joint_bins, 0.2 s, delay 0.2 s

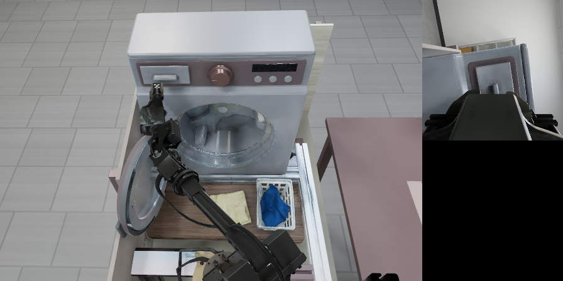R joints 40 -29 38 69 -30 -147, 292 145 422, 98 20 1, 2 -15 99, 25. Camera -201 -3 927, 59 5 -80, 3 -100 -4

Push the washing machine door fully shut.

124 122 130 111 154 164 129
